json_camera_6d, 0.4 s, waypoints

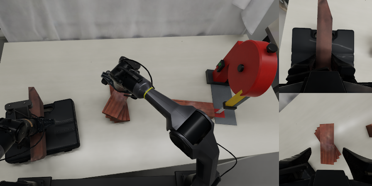R -72 -22 808, -9 17 98, 89 45 1, 99. L -391 121 751, -19 10 98, 96 -18 20, 40. Camera 869, 10 -44 -89
{"right": {"position": [-0.072, -0.022, 0.808], "rotation": [0.438, -0.878, 0.191, 0.894, 0.448, 0.010], "gripper": 0.099}, "left": {"position": [-0.391, 0.121, 0.751], "rotation": [-0.199, -0.978, 0.057, 0.962, -0.183, 0.204], "gripper": 0.040}}

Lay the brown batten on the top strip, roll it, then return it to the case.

{"right": {"position": [-0.083, -0.021, 0.812], "rotation": [0.428, -0.883, 0.194, 0.899, 0.438, 0.009], "gripper": 0.099}, "left": {"position": [-0.392, 0.132, 0.764], "rotation": [-0.207, -0.976, 0.071, 0.959, -0.188, 0.215], "gripper": 0.020}}
